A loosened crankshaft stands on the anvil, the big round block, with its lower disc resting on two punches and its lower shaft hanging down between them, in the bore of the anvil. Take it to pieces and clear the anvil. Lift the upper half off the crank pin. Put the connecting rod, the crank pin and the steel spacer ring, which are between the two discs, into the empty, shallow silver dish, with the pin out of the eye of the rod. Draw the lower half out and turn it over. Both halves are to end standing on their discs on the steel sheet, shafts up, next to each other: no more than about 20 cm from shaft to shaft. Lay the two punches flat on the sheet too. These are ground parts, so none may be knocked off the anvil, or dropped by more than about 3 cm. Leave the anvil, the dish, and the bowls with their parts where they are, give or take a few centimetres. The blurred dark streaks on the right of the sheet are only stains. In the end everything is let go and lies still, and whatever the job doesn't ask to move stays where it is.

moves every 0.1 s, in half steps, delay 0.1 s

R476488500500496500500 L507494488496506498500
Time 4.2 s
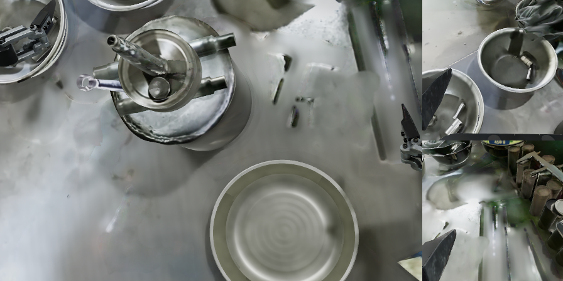C577 R535666281481559578597502522102e553597134 L403660316516554582598499481102e373621165

R452478499500490500500 L513488477492512495500
R432470500500486500500 L512478471492516493500
R430470498498486498500 L512476469492518493500e436476500
R428466499498486498500 L514478467492518495500e428470505
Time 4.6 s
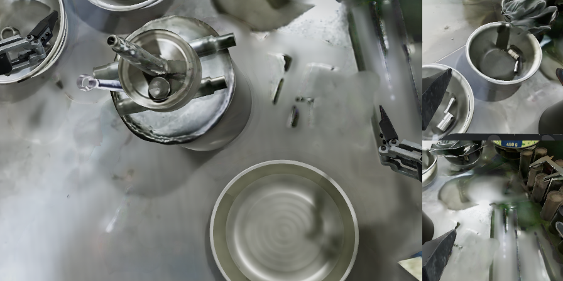C577 R526662281477560576596501528102e554597135 L406658312526558577596493473102e367619165

R428464501500486500500e525490516 L516480467490518497500
R428464501500486500500e527488520 L520480465490518495500
R428468499500484498500 L518478469492518495500
R426466501500484500500 L516480469492520495500
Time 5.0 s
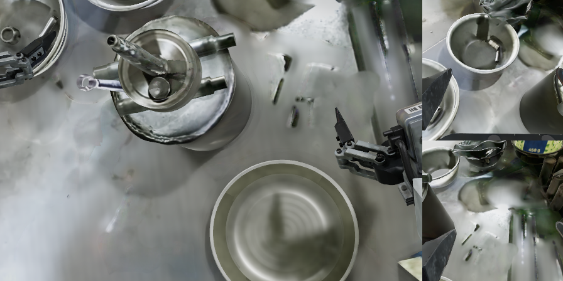C577 R513655280471561573593501537102e558596138 L410654305538562568591485462102e352611167

R428466501500486500500 L516480467490520495500e419442525
R428464501500486500500e526494534 L516480467490518495500e426440527
R428466499500486500500e533490540 L516480469492518495500
R430468498500484498500 L518482467492518495500
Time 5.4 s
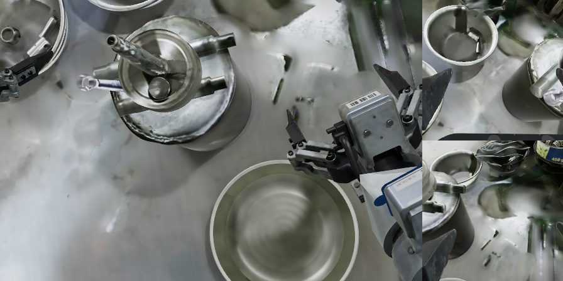C577 R500649280464562570589501545102e561596143 L413650298550564558585477452102e337600172

R428468497498486498500 L516482467490518495500e450446527
R428464499500486500500 L516480467490518493500e450442531
R426462501502486500500e526496556 L514480469492518495500
R428466499500486500500e532490566 L516484467490518495500
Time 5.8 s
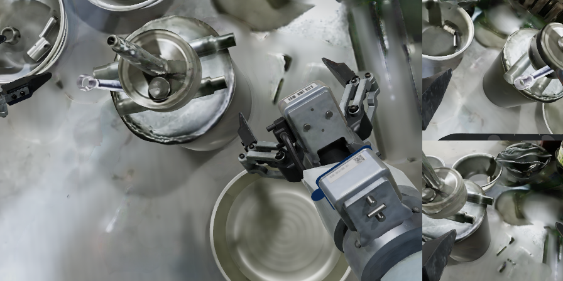C577 R486643280459563566585500553102e563597151 L417645291561565546576469443102e328590176

R430466496500484498500 L516482469490518493500e468452530
R430466498500484500500 L512484469490518495500e468448532
R432468498500484498500e546460599 L510486469490518495500
R458480499500490498500e537462574 L507492482494510496500
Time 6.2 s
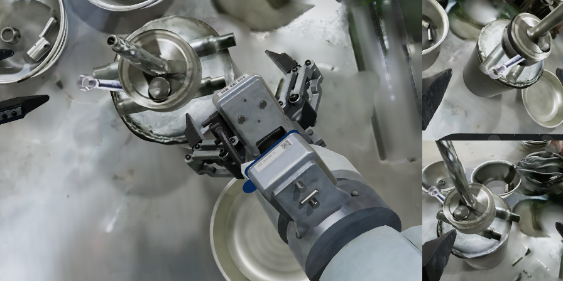C577 R473637280453564561579501561102e570594165 L421641283570564532566460436102e323582181

R462482498500492498500 L503494488496508498500
R460484497500492500500 L507492482494510496500e482458525
R458480497500490500500 L505490484494510496500e478452529
R470488496500494500500e513478547 L501498488496506500500
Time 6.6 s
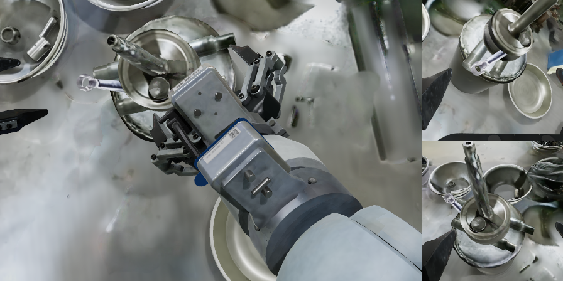C577 R465633280450564558576500565102e574589178 L423639280574563524560455433102e321577185

R480490499502494498500 L503498492498504500500
R480492495 L503496492498506498500e491474517
R480492497 L503494492e489468519
R480492495498496500500e508482534 L498500494498504500500
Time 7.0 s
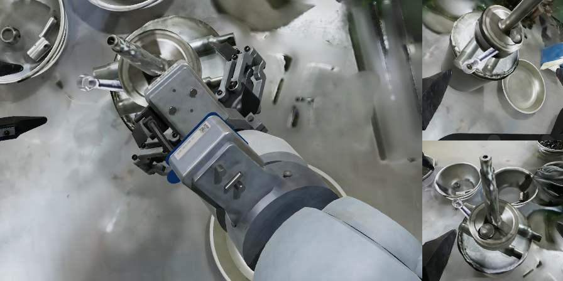C577 R461631280449564557574499567102e575587184 L424638278576562520557453432102e319573188

R482492497e510476537 L501500492
R486492501502496498500 L500498496498502500500
R484494497 L502498494496504500500e493474516
R488496497500496500500 L502498496e491470519
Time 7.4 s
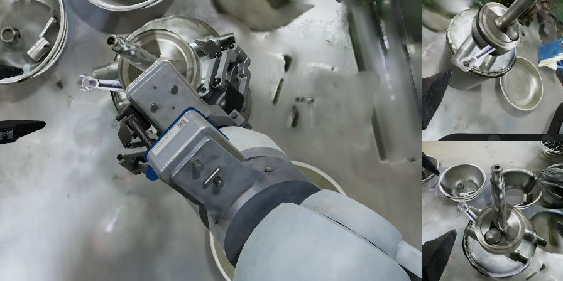C577 R458629280448565556573499569102e576585190 L425637276576562518555452432102e318570189

R492498497e509478519 L496502500
R498500498e511478517 L496502500
R502504498 L496500500
R498504498
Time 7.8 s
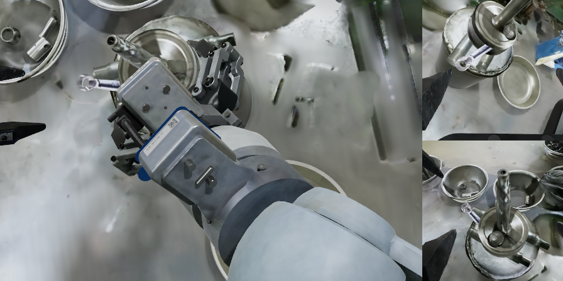C577 R457629279447564555572500570102e577583192 L425637276577562516554451431102e317567191

hold
hold
hold
hold
hold
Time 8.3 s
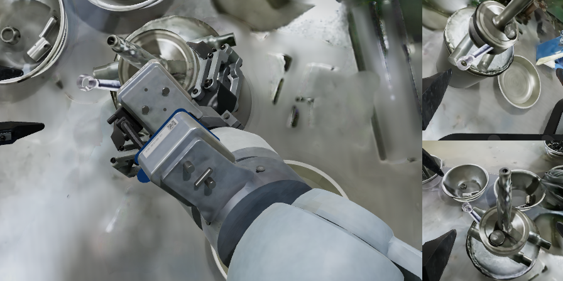C577 R457629279447565555572500570102e577583192 L424637276576562516554452431102e317567191

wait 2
R493512508500500500460
R485526519500500500460
R480538529500500500460
R476544534498500500467e483504547
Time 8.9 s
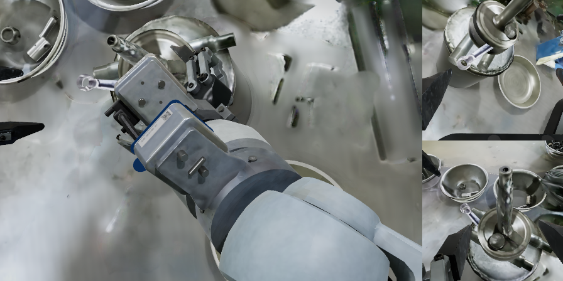C577 R455632282447564555572499570067e575585195 L424637276576562516554452431102e317567191

R474544532498500500479e485496553
R478540533502500498489
R481532523
R485524517
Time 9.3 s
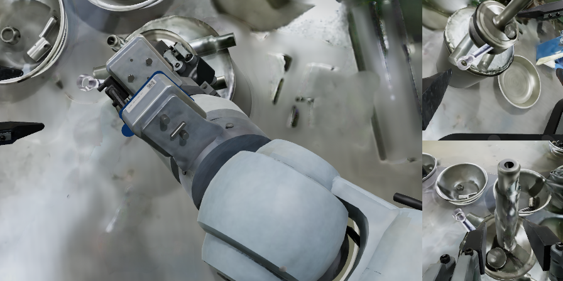C577 R450640288447564555572500570041e571587203 L424637276576562516554452431102e317567191

R491512511e500482530
R494504506e506472532
R504502504
R504502502
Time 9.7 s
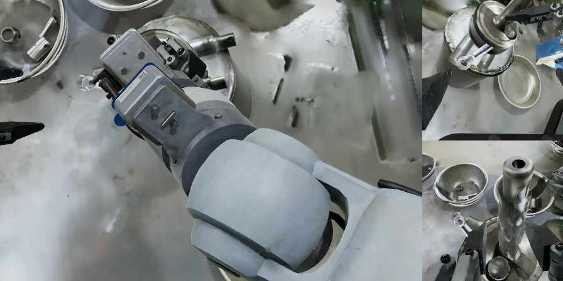C577 R447642290447564555572500570040e569586207 L424637276576562516554452431102e317567191

R504502500500500500460
R504502502500500500460
R502502500500500500472
R500502498498500500480
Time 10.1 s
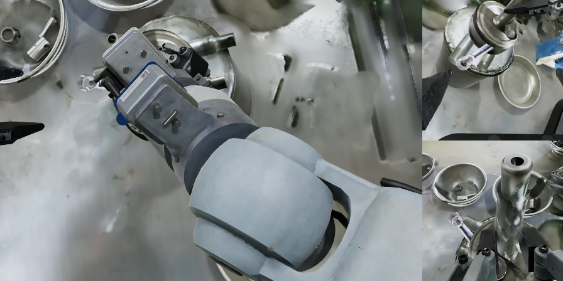C577 R448642290447564555572500570021e570585208 L424637276576562516554452431102e317567191

R500502498498500500480
R500500498500500500480
R500484498
R500466498
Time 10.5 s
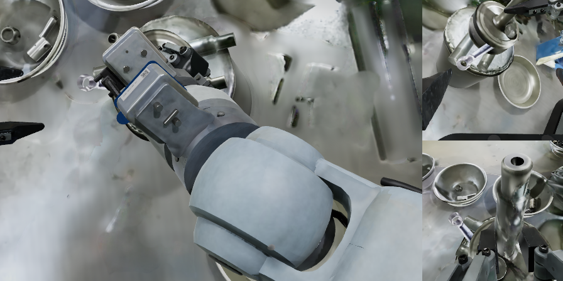C577 R448642290447565555572500570021e570585208 L424637276576562516554452431102e317567191

R498450502
R495432508e512462525
R491436515506500506490e510466525
R489452515508498503490
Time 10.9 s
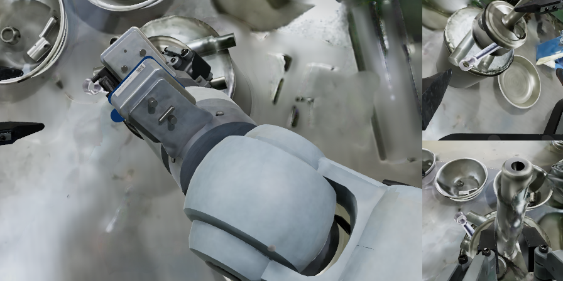C577 R450638288448567553572501569021e571582209 L424637276576562516554452431102e317567191

R491476509
R490478507
R491474509506500504490
R491474509506500504490
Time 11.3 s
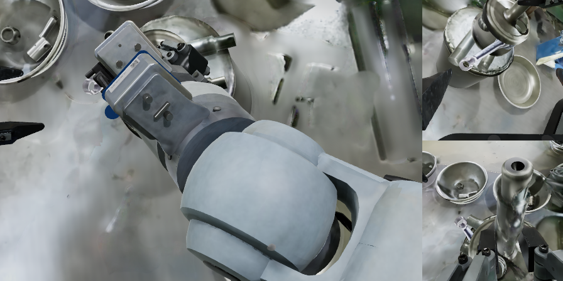C577 R449637289448567553572501570021e572580210 L424637276576562516554452431102e317567191

R493480508
R497486508
R496490506
R496492504
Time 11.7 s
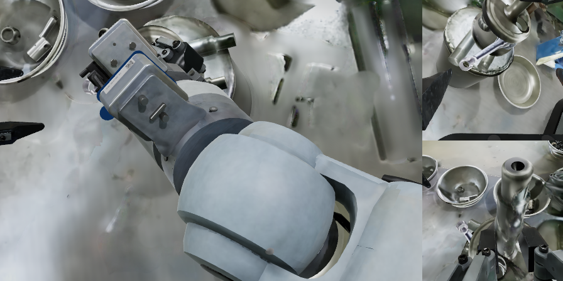C577 R449635289447566554572500570021e572580211 L424637276576562516554452431102e317567191

R498494504
R500496502
hold
hold
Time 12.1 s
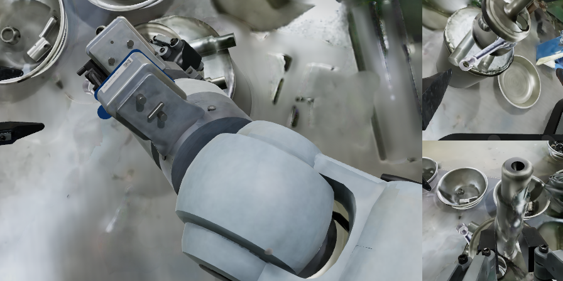C577 R448634290447565554572500570021e572579210 L424637276576562516554452431102e317567191

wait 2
R527500508500504500490
R553502515
R571506520500508498490
R574508521498510498490e533454478 Le497482508
R574506521498508500490e533452478 Le495478510
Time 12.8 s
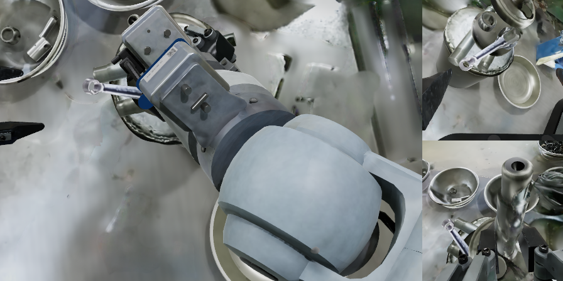C577 R458633292449565557574500567021e577575206 L424637276577562516554451431102e317567191

R575510519500506498490
R577516515498508498490
R575516515498508498490
R575518517498508498490 L504506504504508504460
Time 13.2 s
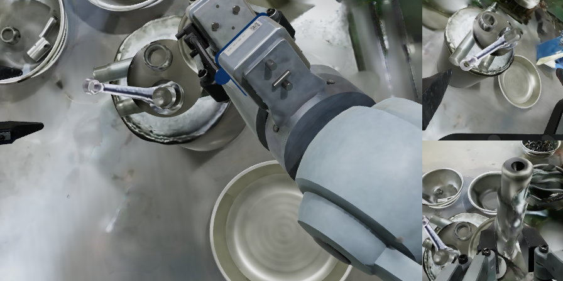C577 R471633297451564559577500564021e582567201 L424637276576563516554452431102e317565193

R577518519498510498490 L506510508510516507460e504494530
R576528521498510498490 L509510511512518507460e506496534
R571534520498510500490 L507512510513518509463
R563550516498508498490 L509512509510518507475
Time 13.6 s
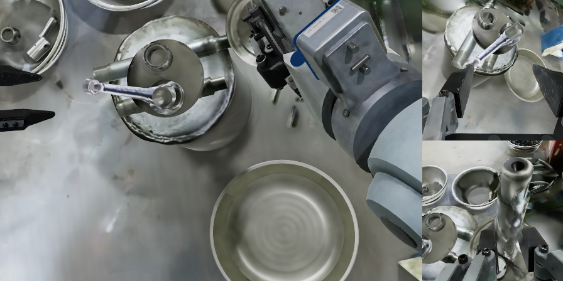C577 R485636300454564561580500560021e585562196 L425639277574566513549460422056e318565197

R559564512498508498490 L509510509510520507486
R544576503498510498490 L507512512511520509500
R532586496496508498490 L509510511513518509500e508492536
R518590493494506500490 L509510509512518507500e508488536
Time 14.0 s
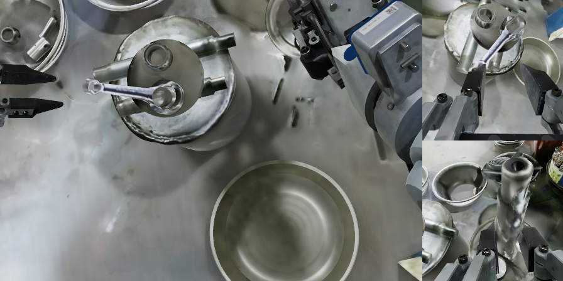C577 R494646304458563565584499555021e585564195 L427642278572569508539470413036e320567203

R516590493496508498490 L506512508511520509500
R516590493496508498490 L507514510511520509500
R513590491496508498490 L509512509513518509500
R513590491496508498490 L508512507511518509500
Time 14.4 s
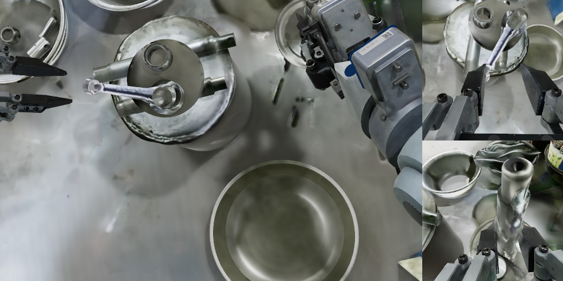C577 R496660305461564567586500551021e582570197 L429645280567574504528480406036e322566209

R513590491496508498490e478548497 L510512505510520507500
R515590491496508498490e476550496 L508512507512520507500
R518584495496510500490 L506514506511518509500e510486529
R518578503500510498490 L508512503511520509500e510484531
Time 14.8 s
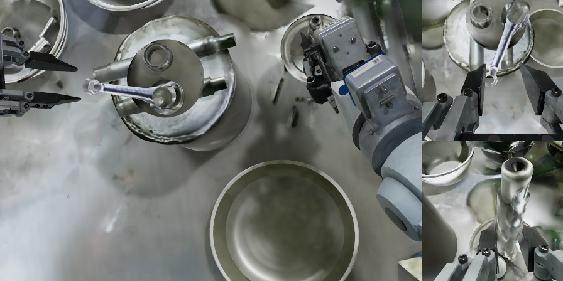C577 R496676303464565567588501547021e577579197 L430647281563577502515489402036e325567214

R518578501500508498490 L506514504513520509500
R516584495498508498490 L506514504511520509500
R515588489496506498490 L506514502511520509500
R511562485496504498490 L504508504506510506500
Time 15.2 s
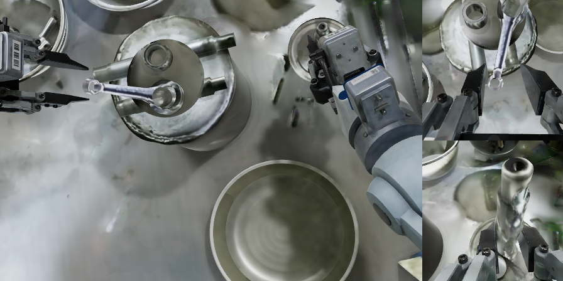C577 R498689306468563570591500541021e572587199 L432650282558582500501499400036e327566219

R509554487496504498490 L502508500504508504500
R507552492 L502508500506512506500
R505554490498504498490 L504508500506512506500
R507544486e483524491 L502504500504508504500
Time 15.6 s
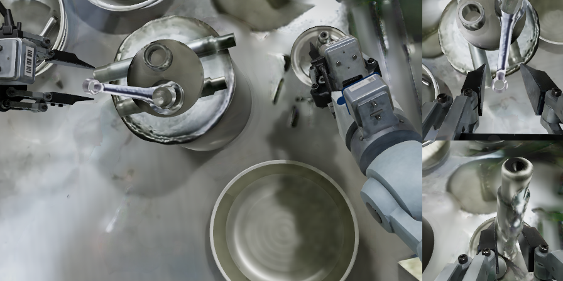C577 R499698306470563571592500539021e568592199 L433652282555584500494503400036e328566221

R507538488e485520491 L500506498504508504500
R507532492496504498490 L502506500504508504500
R510524499 L504504498502508504500
R506522498 L502504498502506502500
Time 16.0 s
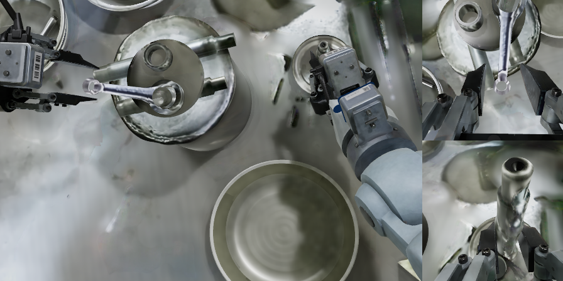C577 R499704304471564571593500538021e565595199 L434653282553585499489506401036e329566223

R506524496 L500504500502506502500
R506524496 L498506500502506504500
R508522494500502500490 L500504500502504504500
R506516494498502500535
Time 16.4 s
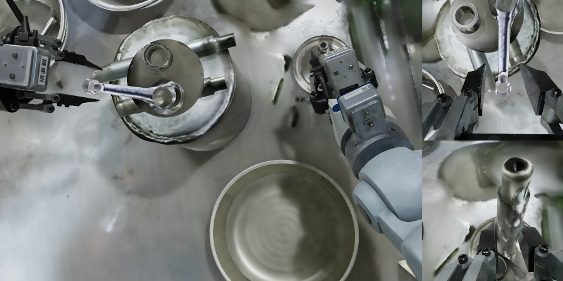C577 R499707305472564571593500537021e563597199 L434654282551586499485508401036e330566224

R505514492498502498535
R505514490498500498529
R505522482494500498511
R509524479494500496500
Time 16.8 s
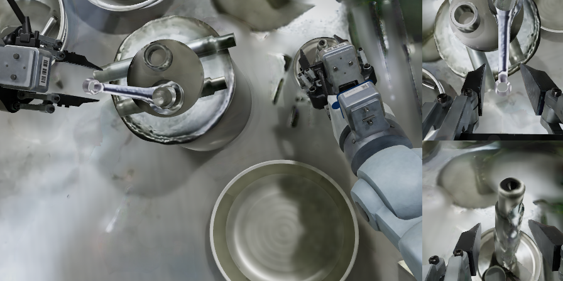C577 R498705307472562573593500536053e563598199 L434654282550586499484508402036e330566224

R509524479494500496500
R505520482
R505516486
R501512490
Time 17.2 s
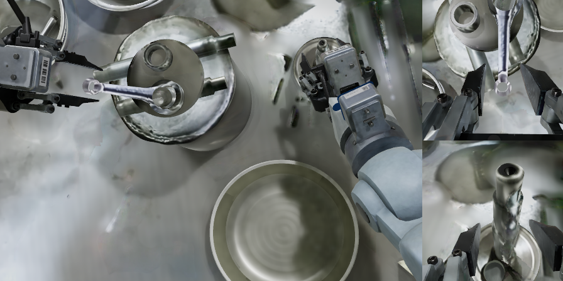C577 R499707306473564572593500536054e563598199 L434654282550586499484508402036e330565224

R500506494
R500504496
hold
hold
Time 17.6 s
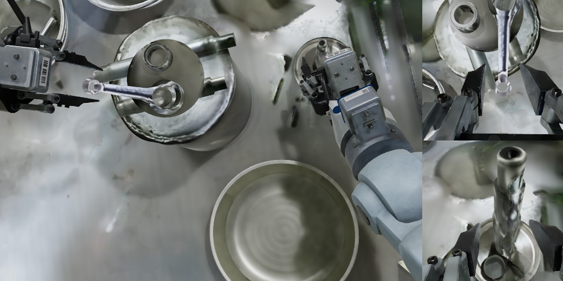C577 R499708305473565571593500536054e563598199 L434654282550586499484508402036e331566225

hold
R503494492 L508516499500502500500
R507486484 L518530499
R509480477 L520536497
R508476475 L514532497
R506470476 L508520497
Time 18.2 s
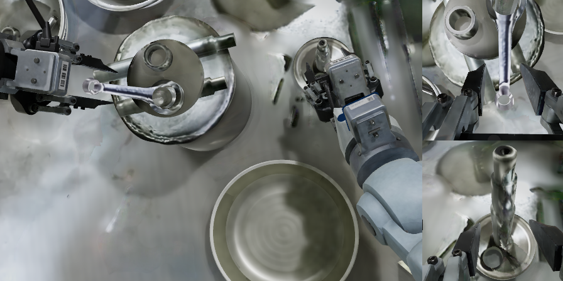C577 R501706301473565571593500536054e566595197 L438658282551586499483508402036e333568226

R508464475 L502512498
R505456478 L500506500
R505450482 L498504500
R501442490 L498504500500500500464
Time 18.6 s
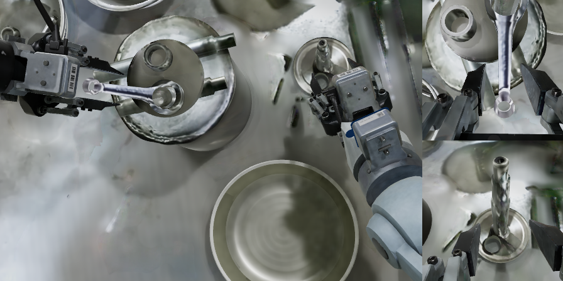C577 R503699296473565571593500536054e571590193 L438660281551586498483508402036e334569227

R500438498 L498504500500500500464
R498436504 L496504500500500500476
R499436508 L498502500500500500488
R501434510e519476483 L498502500500500500488
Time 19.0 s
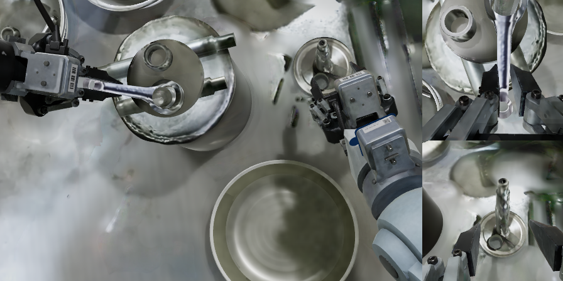C577 R503690293473566570593500536054e576584191 L439660281551586498483508402013e334569227

R501434512e517478481 L498502500500500500488
R501440508 L498488500
R500446506 L498474500
R500452506 L500460500
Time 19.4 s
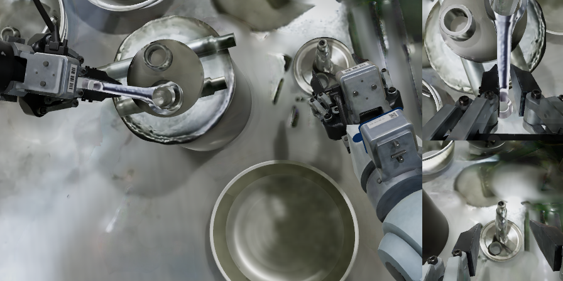C577 R504680293473566570593500536054e579580188 L438660281550586498483508402013e333569227

R501454508 L504450504
R501458510 L504450504
R501460512 L504450504
R501472512 L504466502
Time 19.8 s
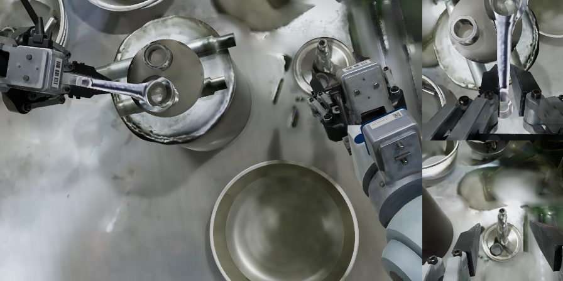C577 R503674292473566570593500536054e581576187 L438652281550586498483507402013e332566226

R501482512 L504482502
R503488512 L504492500
R503488510 L504494500
R503490508 L504494500
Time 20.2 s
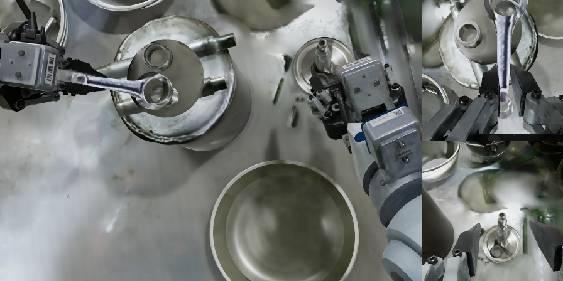C577 R503672293473565571593500536054e582575187 L438650281550586498483508402013e331565226

R502494504 L502494502
R500496504 L502496502
hold
hold
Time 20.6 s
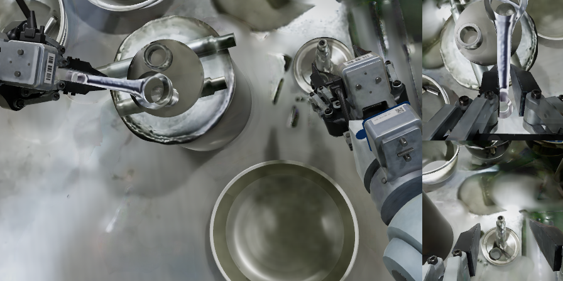C577 R504671294473565571593500536054e582575187 L438649281551586498483508402013e332565226

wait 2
L519500483500498500490
L538502466500496502490
L553504449498496502490
L559506446496496502490
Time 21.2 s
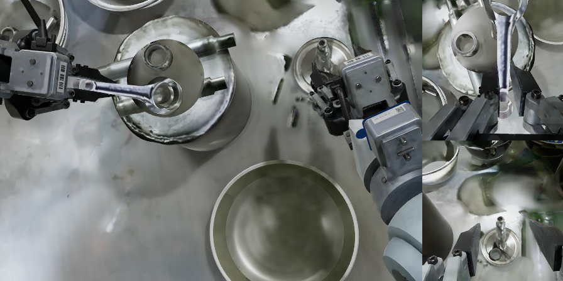C577 R504671294473565571593500536054e582575187 L442649278550587500486508401013e332566227

L557506446496496502490
L555506448498496500490
L555506446498496500490
L555506446498496502490e524446555
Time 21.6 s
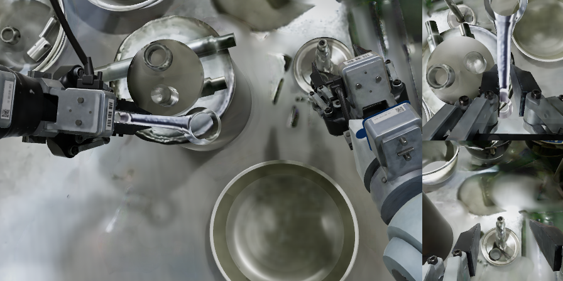C577 R504671294473565571593500536054e582575187 L453650269549587501490506401013e336569230

L553508449498496502490
L539512453500498506490
L539522451500496506490e550450561
L541528451500498506490e556468555
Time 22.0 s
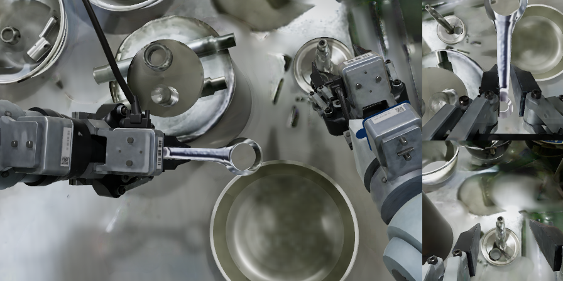C577 R504671294473565571593500536054e582575187 L464651259548588502496505400013e343560240

L537538454498498504490
L536544460498496502490
L528556462496494504490e546524523
L522562467498496504490e548522523
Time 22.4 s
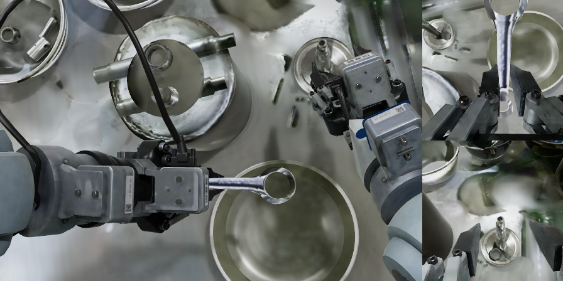C577 R504671294473565571593500536054e582575187 L473658251546589503499504400013e352560247

L515568477498496504490
L509572479498494504490
L507574484498492504490
L505574484496494502490e541516513
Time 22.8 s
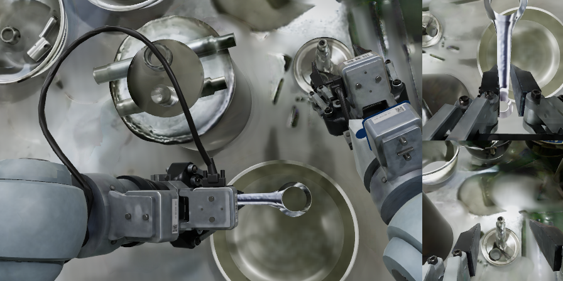C577 R504671294473565571593500536054e582575187 L476671247544590504503503400013e360566250

L505574486496494502490e545508519
L496574492500496506490
L499574490500494504490
L503574484498494504490
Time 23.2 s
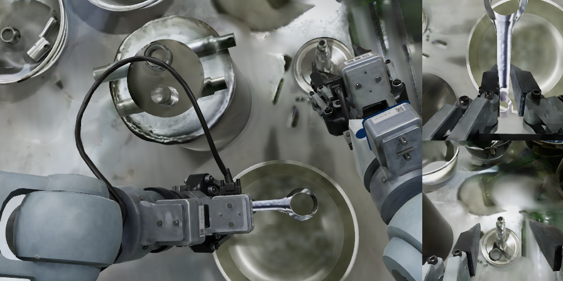C577 R504671294473565571593500536054e582575187 L478685244543590505508502400013e368571251

L503574486498494504490e544526503
L505574488498494504490e546524503
L499574492500494504490
L499574492498494504490
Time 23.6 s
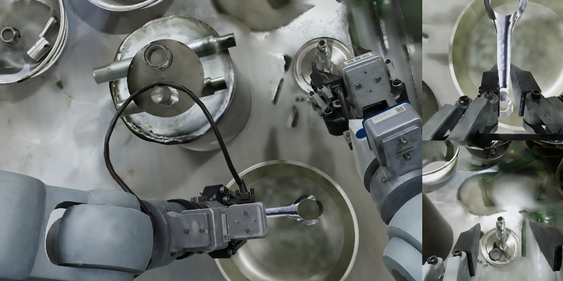C577 R504671294473565571593500536054e582575187 L479698242542591506512501401013e375578251

L497548492
L498540496500498502490
L500540498500496500490
L498544494
